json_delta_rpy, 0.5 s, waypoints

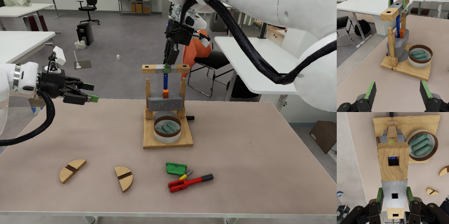R 589 -6 271, -3 26 -97, -100 -10 1, 41. L 472 239 220, 42 -80 -44, -89 -46 0, 81. Camera -78 -1 563, 79 -2 -61, -1 -100 3

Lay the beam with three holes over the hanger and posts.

{"right": {"position": {"x": -0.6, "y": 0.3, "z": -13.4}, "rotation": {"roll": 0.3, "pitch": -0.2, "yaw": 0.0}, "grip": 0.00}, "left": {"position": {"x": 0.1, "y": 0.1, "z": -0.2}}}
